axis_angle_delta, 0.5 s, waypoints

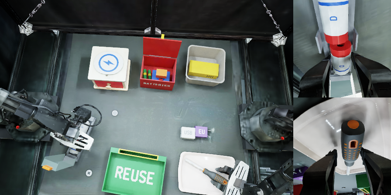R -199 -265 23, 17 35 -92, -88 47 1, 39. L -106 276 31, -13 4 -99, -31 -95 0, 32. Camera -182 12 923, 30 0 -95, 4 -100 1

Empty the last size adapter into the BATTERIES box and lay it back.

right position: 0.3 -0.1 4.4; rotation: -0.70 0.32 0.64 0.4; gripper: 4.1
left position: 0.6 0.9 -0.8; rotation: 0.93 -0.37 0.01 2.6; gripper: 4.4
